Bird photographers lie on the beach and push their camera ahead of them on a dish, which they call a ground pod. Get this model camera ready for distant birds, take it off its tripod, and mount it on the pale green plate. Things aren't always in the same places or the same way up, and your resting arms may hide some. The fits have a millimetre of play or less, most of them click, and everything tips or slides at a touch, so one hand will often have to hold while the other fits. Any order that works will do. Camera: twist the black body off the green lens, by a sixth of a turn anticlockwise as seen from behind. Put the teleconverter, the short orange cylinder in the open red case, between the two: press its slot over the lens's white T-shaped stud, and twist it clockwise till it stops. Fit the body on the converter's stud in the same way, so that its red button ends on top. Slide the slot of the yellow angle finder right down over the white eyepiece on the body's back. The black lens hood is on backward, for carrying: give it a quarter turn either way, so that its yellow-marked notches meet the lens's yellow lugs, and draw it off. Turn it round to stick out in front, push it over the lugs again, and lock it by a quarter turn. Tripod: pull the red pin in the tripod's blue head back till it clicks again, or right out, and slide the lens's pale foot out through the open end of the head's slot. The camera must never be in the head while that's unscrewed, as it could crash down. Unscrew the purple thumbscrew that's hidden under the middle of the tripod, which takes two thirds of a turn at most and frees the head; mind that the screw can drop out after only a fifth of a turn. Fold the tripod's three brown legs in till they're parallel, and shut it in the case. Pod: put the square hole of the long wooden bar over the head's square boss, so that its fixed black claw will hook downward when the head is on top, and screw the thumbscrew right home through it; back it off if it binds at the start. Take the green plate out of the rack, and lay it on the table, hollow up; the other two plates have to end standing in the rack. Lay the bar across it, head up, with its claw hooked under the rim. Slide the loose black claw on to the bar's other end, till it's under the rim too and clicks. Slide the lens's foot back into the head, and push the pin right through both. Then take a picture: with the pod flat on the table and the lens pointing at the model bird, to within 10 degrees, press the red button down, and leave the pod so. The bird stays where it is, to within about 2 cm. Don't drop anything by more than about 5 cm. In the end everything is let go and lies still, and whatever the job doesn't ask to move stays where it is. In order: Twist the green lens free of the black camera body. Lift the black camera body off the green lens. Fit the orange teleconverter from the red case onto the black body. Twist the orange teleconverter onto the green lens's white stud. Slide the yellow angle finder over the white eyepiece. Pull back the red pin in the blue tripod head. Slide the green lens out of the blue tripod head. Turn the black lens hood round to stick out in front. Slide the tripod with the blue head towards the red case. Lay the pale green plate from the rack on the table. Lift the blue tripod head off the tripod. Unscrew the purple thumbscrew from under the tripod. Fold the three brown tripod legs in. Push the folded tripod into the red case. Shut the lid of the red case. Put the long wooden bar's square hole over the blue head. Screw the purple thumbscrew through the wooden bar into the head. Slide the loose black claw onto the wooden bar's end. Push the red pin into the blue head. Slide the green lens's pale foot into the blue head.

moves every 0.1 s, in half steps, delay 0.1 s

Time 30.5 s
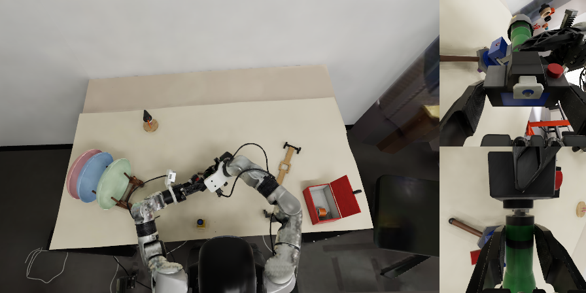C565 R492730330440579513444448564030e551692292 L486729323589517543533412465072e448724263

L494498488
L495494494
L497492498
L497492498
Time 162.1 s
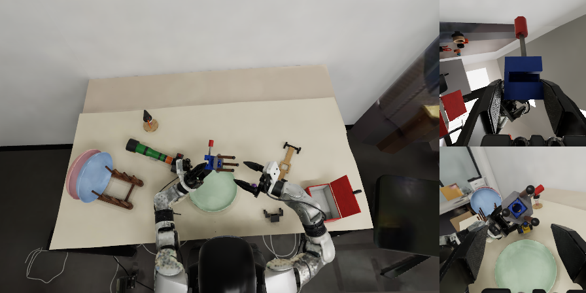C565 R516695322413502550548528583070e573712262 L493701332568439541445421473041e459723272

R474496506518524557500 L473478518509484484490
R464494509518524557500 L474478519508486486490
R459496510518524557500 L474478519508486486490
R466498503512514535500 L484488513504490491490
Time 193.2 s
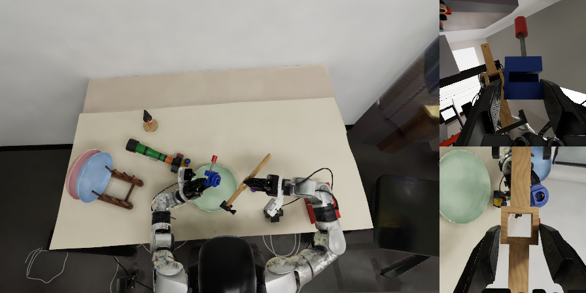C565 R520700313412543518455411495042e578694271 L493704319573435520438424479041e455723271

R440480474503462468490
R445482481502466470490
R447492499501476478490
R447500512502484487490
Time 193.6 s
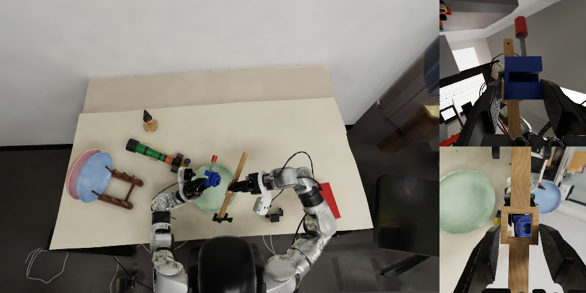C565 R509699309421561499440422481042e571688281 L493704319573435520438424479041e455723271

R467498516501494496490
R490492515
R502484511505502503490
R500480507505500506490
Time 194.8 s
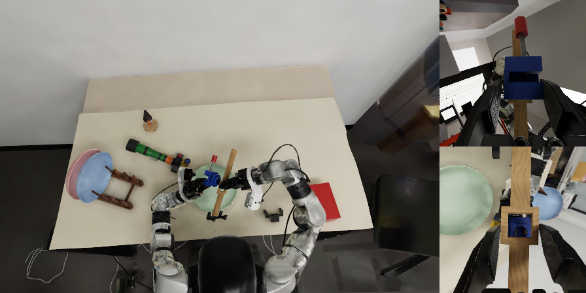C565 R505699311422563497439423479042e565687286 L493704319573435520438424479041e455722271

hold
R495500507
R492500511500500497490
R492500514
R495504514500502493490
R495506514500500493490
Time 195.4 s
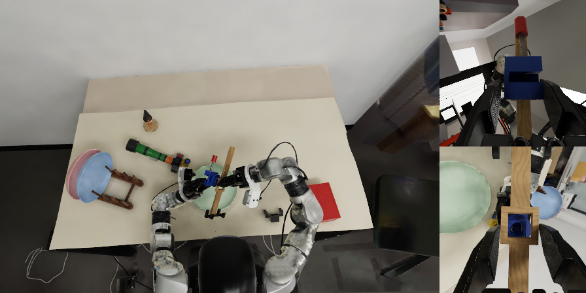C565 R503698313422563498439424478042e563686287 L493704319573435520438424479041e455722271

R494504515502500494490
R496506512
R501506506
R503506502
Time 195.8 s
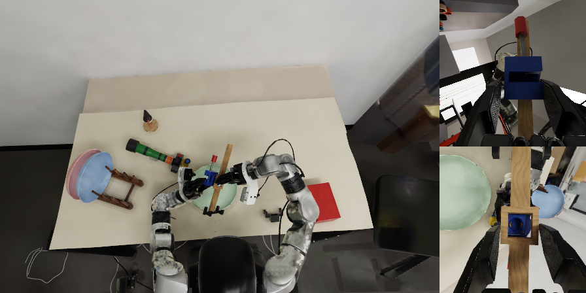C565 R502698315423564498438425478042e561685289 L493704319573435520438424479041e455722271

R502506501
R502506501
R502504501
hold
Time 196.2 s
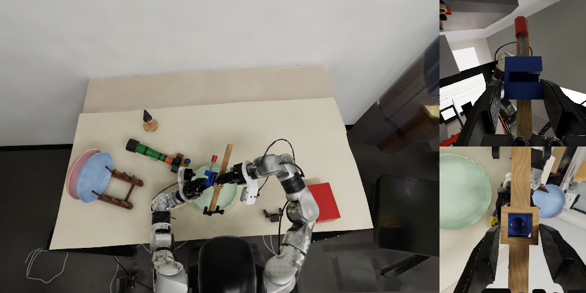C565 R502698315424565498437425478042e561685289 L493704319573435520438424479041e455722271

hold
hold
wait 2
R495502504
R490502507
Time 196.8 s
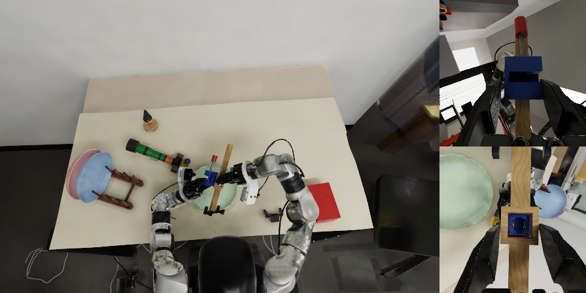C565 R502698315424565498437426478042e560685289 L493704319573435520438424479041e455722271

R493504507
R498502506
hold
R497502505
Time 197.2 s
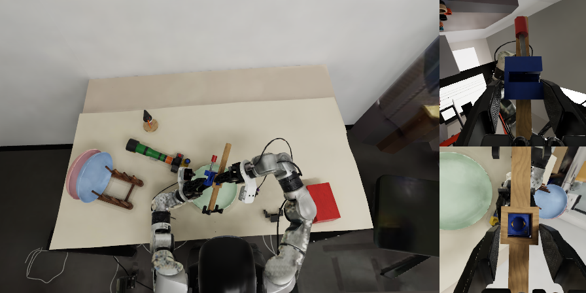C565 R501699316424565498437426478042e559686290 L493704319573435520438424479041e455722271

R493504507
R489506509
R487506511
R491502509
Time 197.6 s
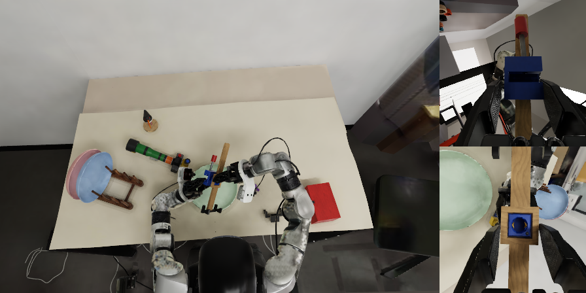C565 R500700317424565498437426477042e558686290 L493704319573435521438424479041e455722271

R495502507
R497500505 L504500498
R498500503 L505500496
R496500502 L505500496
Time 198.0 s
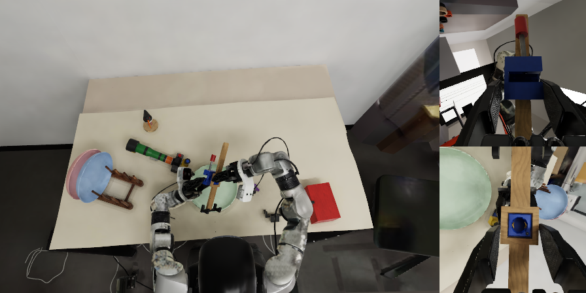C565 R499700317424565497437426476042e557686291 L493704319573435521439424478041e455722271

R496500502 L502500497
R498500503
R498500503 L502500497
R498502503
R498502503
R498500503
R498500503
R498500503
R498502503497504500517
R497502505497504500517
R497502505497504500515
R500502500 L493500507
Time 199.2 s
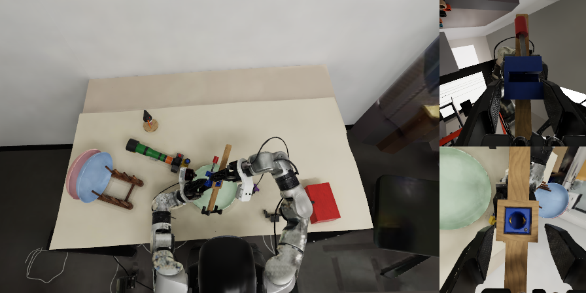C565 R499700317424565498437426478057e557686291 L494704318574435519438424481041e455723271

L494500505
L494500505
L495500504
R524484500 L496500502
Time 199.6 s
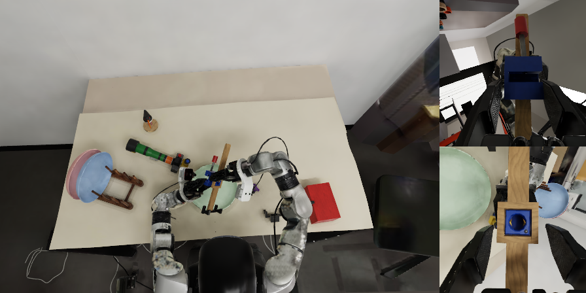C565 R499700317424565498437426478057e557685290 L494704318573435520438424480041e455723271

R546466501498502499500
R554480499488512504470
R550508496478522507470
R542548496466538510482
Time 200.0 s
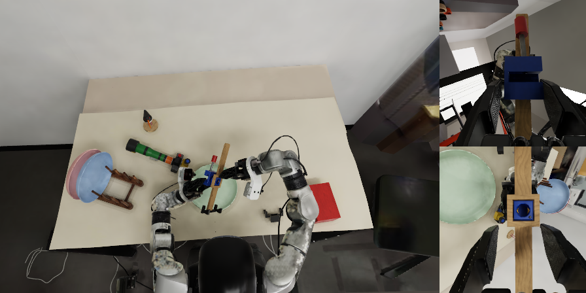C565 R508699318424565501435425488030e563685287 L493704319573435520438424480041e455723271

R538566498459550513500
R534572500457556512500
R534566504460558511500
R532554503460556511500
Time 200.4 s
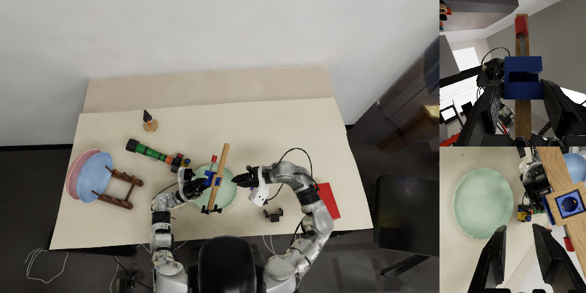C565 R516712317422562509443423530028e573691278 L493704319573435520438424480041e455723271

R537548507459558513500
R537538507458558514500
R537536507455560515500
R537534504456560513500
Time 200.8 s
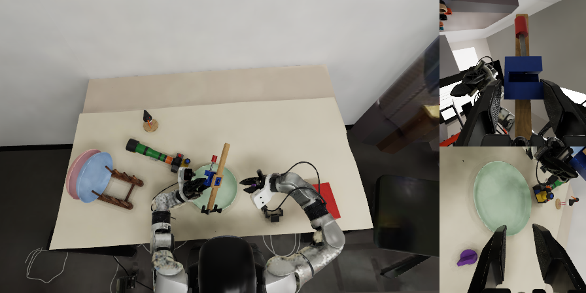C565 R524722318424562521464434566028e580693269 L493704319573435520438424480041e455723271

R537534504456560513500
R541536505456560513500
R541536505454560514500
R544538504454560514500
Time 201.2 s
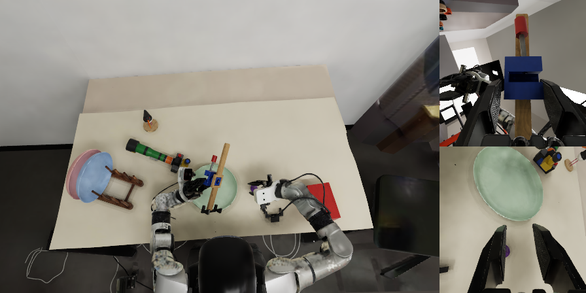C565 R531730318430564530496454589028e583692263 L493704319573435520438424479041e455723271

R544538504454562514500
R544542504455562512500
R545544502453562511500
R548546502453560511500
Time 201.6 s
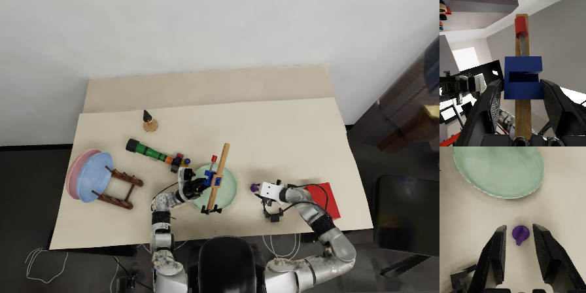C565 R538737318438569537533480592028e584692260 L493704319573435520438424479041e455723271

R547546499452560512500
R533530502468540507500
R517514500485520504500
R507502500496506502500
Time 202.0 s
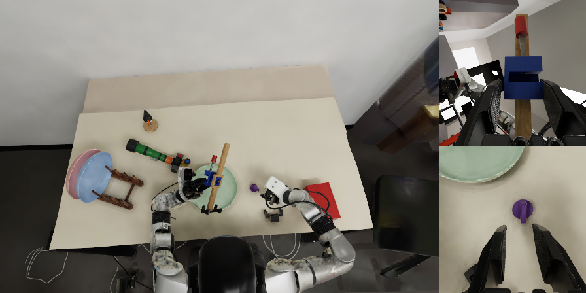C565 R544743318445575537556500583028e584693260 L493704319573435520438424479041e455723271

hold
hold
hold
hold
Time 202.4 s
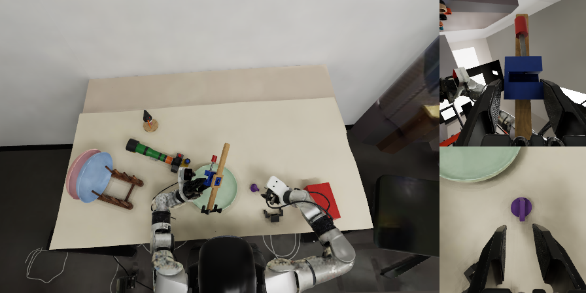C565 R544743318444574538557501582028e584693260 L493704319573435520438424479041e455723271

hold
hold
hold
R492510511500496497500
R487522522498494496500
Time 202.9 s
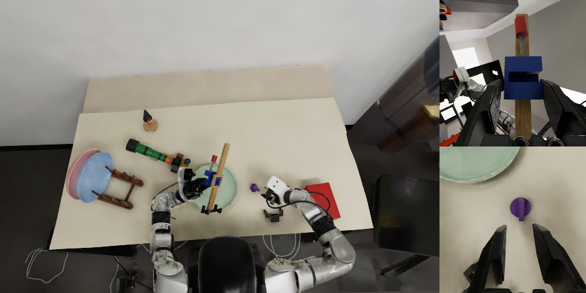C565 R543743319443573538557501582028e583694261 L493704319573435520438424479041e455723271

R479536527499494494500
R481550521497498493500
R482544514499498494500
R488534514500500493500
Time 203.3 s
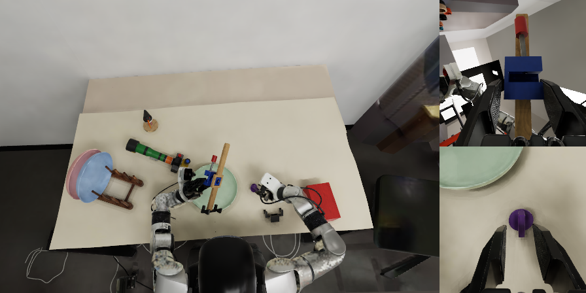C565 R538749322442574535554503584028e580699265 L493704319573435520438424479041e455723271

R496520509502500494500
R498508506
R503504502501498496472
R502502501501498496472
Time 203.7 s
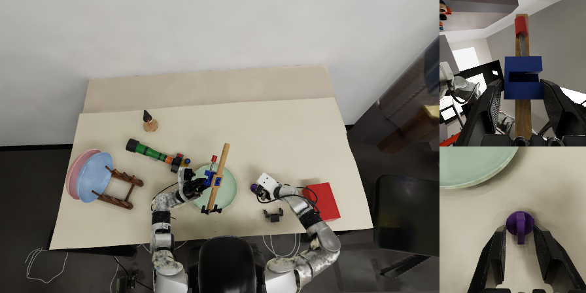C565 R538752323444574536555502583014e578701267 L493704319573435520438424479041e455723271

R499500502502498497486
R499500502502498497494
R497500500501498498494
R499500502501500498494
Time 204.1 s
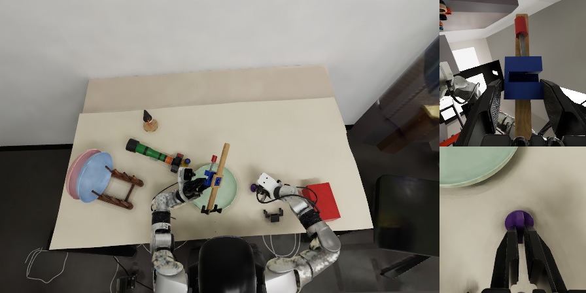C565 R538752324444575536554501584007e579701267 L493704319573435520438424479041e455723271

R497478500504496498494
R497456500509492494494
R490444500526478487494 L500502507499496502490
R483444503543466481494 L500504514496494502490
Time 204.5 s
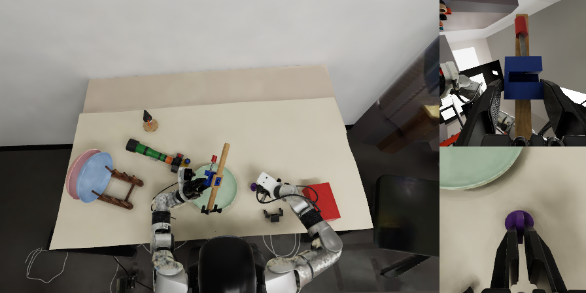C565 R538746324445575537550494586007e580698266 L494704319574435520439424480041e455722271

R476446503556454476494 L498504520495492504490
R475448504563450474494 L498504523493492503490
R474448501564448472494 L498504523493492503490
R473450500562446471494 L498502523493490503490
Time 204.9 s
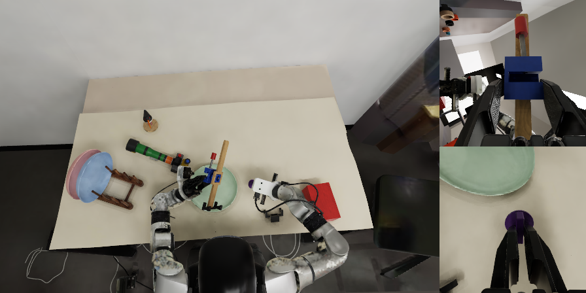C565 R534737325444569546521457588007e582695264 L493705322574438526442421479041e455722271

R474452499562446471494 L500504524493492503490
R474452499562446471494 L500502524493492503490
R473450500564446469494 L500504524492492504490
R473448500564446469494 L498504523493490503490
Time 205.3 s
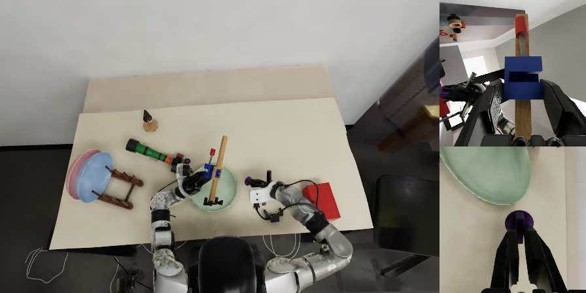C565 R529729325440561552485428567007e583692263 L493706326575442532446419479041e455721272

R476450500564448469494 L498502523493492503490
R477450498562448471494 L500502524495492504490
R479450502562448471494 L500502524495492504490
R479452502562448471494 L500502524493490503490
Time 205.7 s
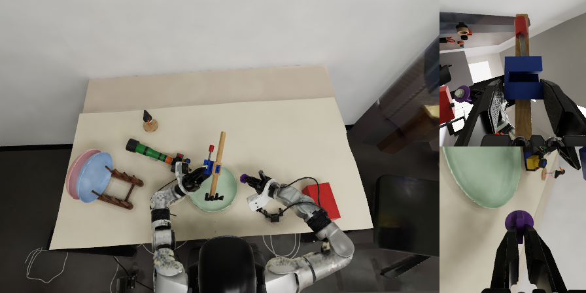C565 R524720325433552553455415526007e582690265 L492707330575445537449416479041e456721273

R482454502562450471494 L501502516494494501490
R480456498561450470494 L501498508
R478454499561450470494 L502498501
R480454501561450470494
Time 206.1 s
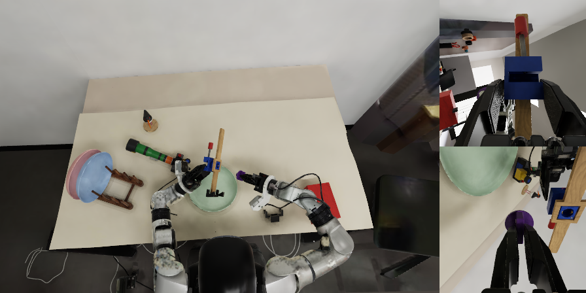C565 R520711325425545548439424477007e581687268 L492707332574447541450415480041e456721273

R480458501561450470494
R484458501561450470494
R483460503558452470494
R485460504557454472494
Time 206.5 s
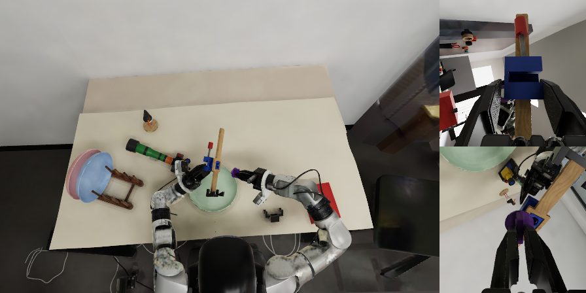C565 R515703324418542539444451433007e579685272 L492707332574447541450416480041e456721273

R482466504552458475494
R483470507548464478494
R472488512534474483494
R458502517525482489494
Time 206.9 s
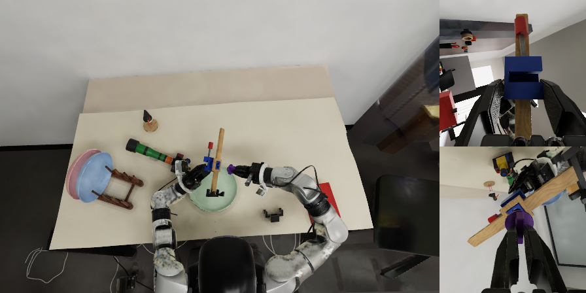C565 R511698325416544531458481411007e576683276 L493707332574446541450416480041e457721273

R470506515512492494494
R491502513507498497494
R503498510
R501496506
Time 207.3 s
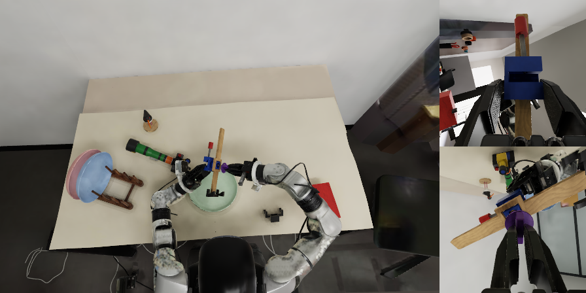C565 R507699326416545529462487409007e574684279 L493707332574446541450416480041e457721273

R501496506
R500496503
R500496503
hold
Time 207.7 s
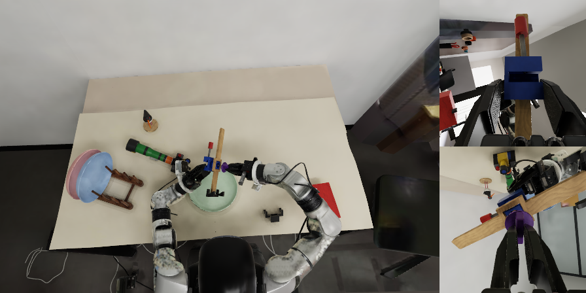C565 R507699326416545529461487409007e574684279 L493707332574446541450416480041e457721273

hold
hold
hold
R495500504501500506494
R490504507501500508494
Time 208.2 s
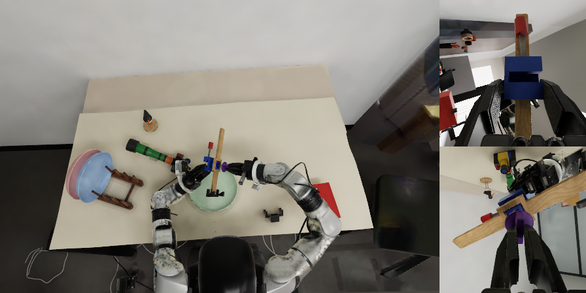C565 R507699327415544530461487409007e573684279 L493707332574446541450416480041e457721273

R490504507503502510494
R495504507
hold
R496502502
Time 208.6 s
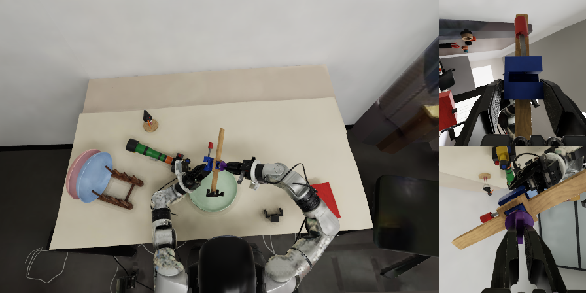C565 R505699328413540530462486409007e573686279 L493707332574446541450416480041e457721273

R493506503
R492508504
R491508506e498490503
R495508504e499490502
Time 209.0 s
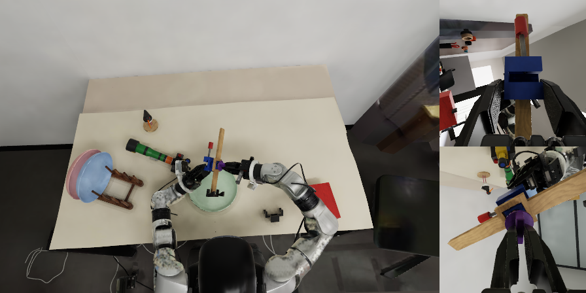C565 R504699328413539530462487408007e573686280 L492707332574446541450416480041e457721273

R499508502
R500506497
R500506497
R501506498
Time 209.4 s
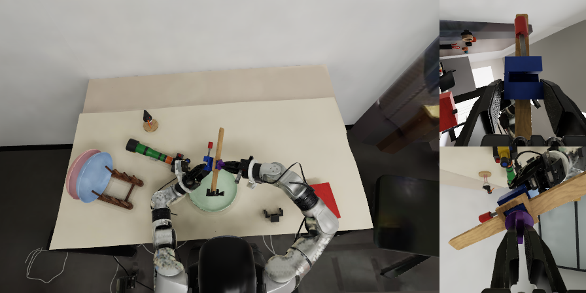C565 R504699329414539531461488409007e572685280 L492707332574446541450416479041e457721273

R500506500
R500506500
R501506498
R500504497
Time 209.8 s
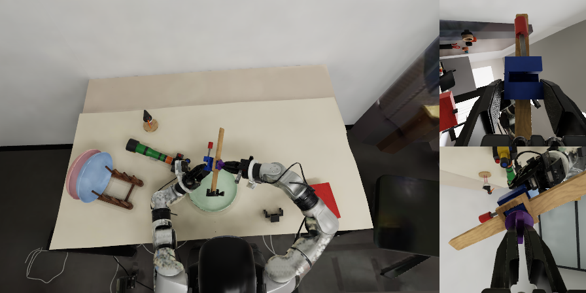C565 R504700329414539531461487409007e573685280 L492707332574447541450416480041e457721273

R500504500
hold
hold
hold
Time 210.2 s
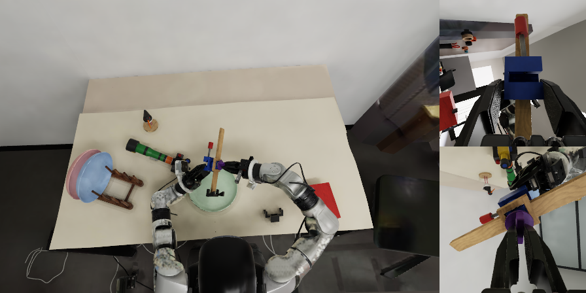C565 R504700329414540531461487409007e573685280 L492707332574447541450416480041e456721273

hold
hold
R496502499
R492504501
R492504501
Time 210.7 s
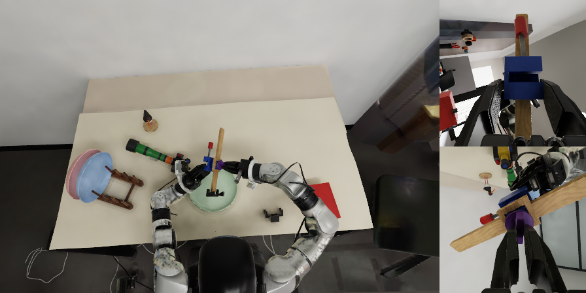C565 R504700329414540532460487409007e572685280 L492707332574447542450416479041e456721273

R494502498
R497502498
R497502498
R497502498477508508494
R497502498454520516494
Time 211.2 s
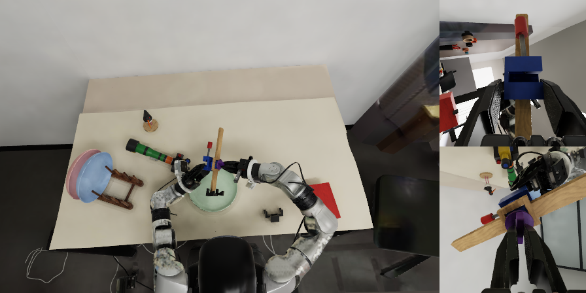C565 R503700329414540532459485410007e572685281 L492707332574447542451415479041e456721273

R497502498436528521494
R495500497432530523494
R495500497432530523494
R496498495434530524494 L501498498
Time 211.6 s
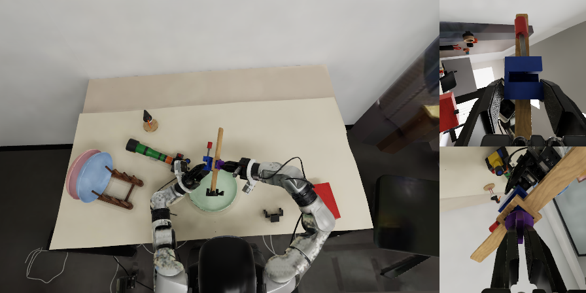C565 R503701330415541533448448432007e570686282 L492707332574447542451415480041e456721273

R496498495434530524494 L502498497
R496498495433530526494 L502498497
R497498498430530526494 L500498500
R497496500433532526494
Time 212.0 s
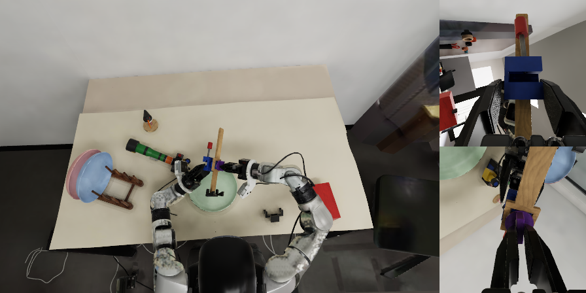C565 R503701329416543533447422467007e570687282 L492707332573446542450416480041e456721273

R497494500454522519494
R497496500477512511494
R497496500492504504494
R497496500
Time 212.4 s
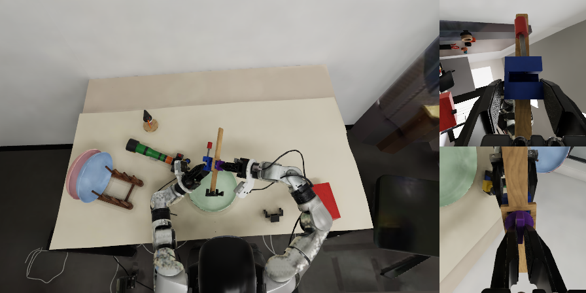C565 R503701329416544533451414488007e570688282 L492707332573446542450416480041e456721273

R497496500
R497496500
R497496500
R497496500
R496496499
R497496500
R497496500
R497496500
R496494499
R496496499477512511494
R497496500452522520494
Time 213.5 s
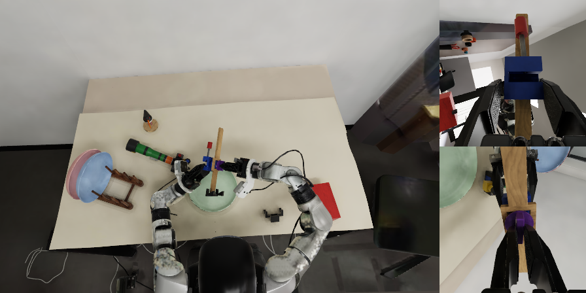C565 R503701330417544533451413492007e570688282 L492707332573446542450416479041e456721273

R496494499436530528494
R497496500430532529494
R496494502430534529494
R496494502429534528494
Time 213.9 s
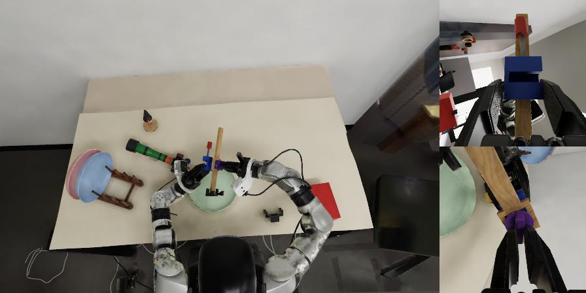C565 R503701330416544532467412533007e571689281 L492707332573446542450416479041e456721273

R497496500429534528494
R497496500429536528494
R497496500430534526494
R497498500430534526494
